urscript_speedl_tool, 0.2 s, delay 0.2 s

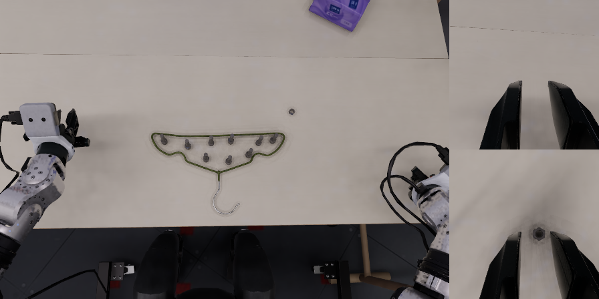R 448 678 113, 40 82 41, 70 2 -71, 24. L -279 626 231, -9 49 87, 100 0 10, 22. Camera 719, 5 97 25, 100 -5 0

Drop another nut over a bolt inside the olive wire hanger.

speedl(in_tool([-0.015, -0.005, 0.022, -0.02, 0.00, 0.01]), a=5) # right
rq_move(178) # right
speedl(in_tool([0.000, 0.000, 0.000, 0.00, 0.00, 0.00]), a=5) # left
rq_move(186) # left
